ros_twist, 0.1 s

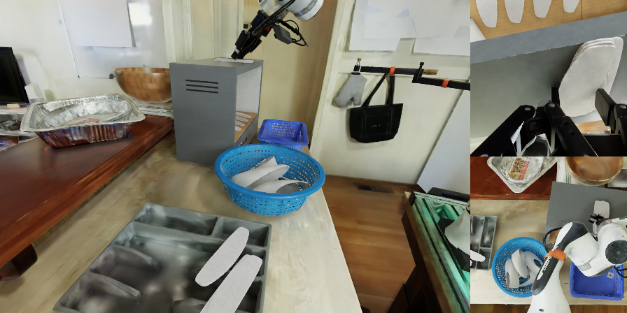R 767 -248 359, 62 4 -78, 6 99 11, 39. Camera 403 608 401, 35 -83 -44, -92 -40 4

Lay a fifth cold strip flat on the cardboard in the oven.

twist: {linear: {x: 0.000, y: 0.000, z: 0.000}, angular: {x: 0.00, y: 0.00, z: 0.00}}
gripper: {position: 0.036}
